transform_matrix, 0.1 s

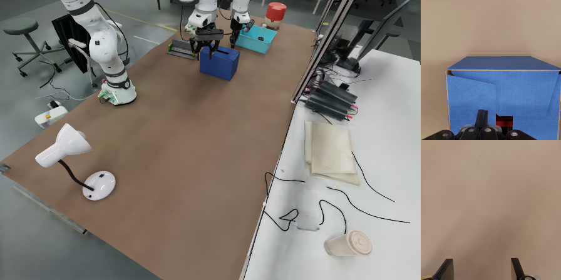R 457 -348 328, 0 0 -100, -76 -65 0, 60. L 470 62 204, -1 -1 -100, 3 -100 1, 0. Camera 844 -1147 858, -21 55 -81, 90 44 6
right matrix: 0.651 -0.759 -0.002 0.457 -0.759 -0.651 0.004 -0.348 -0.004 -0.001 -1.000 0.328; gripper: 0.060
left matrix: 0.999 0.031 -0.011 0.470 0.031 -0.999 -0.006 0.062 -0.011 0.006 -1.000 0.204; gripper: 0.000

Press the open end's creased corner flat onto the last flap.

right matrix: 0.650 -0.760 -0.001 0.457 -0.760 -0.650 0.004 -0.348 -0.004 -0.001 -1.000 0.328; gripper: 0.059
left matrix: 0.999 0.033 -0.007 0.444 0.033 -0.999 0.001 0.066 -0.007 -0.001 -1.000 0.241; gripper: 0.040
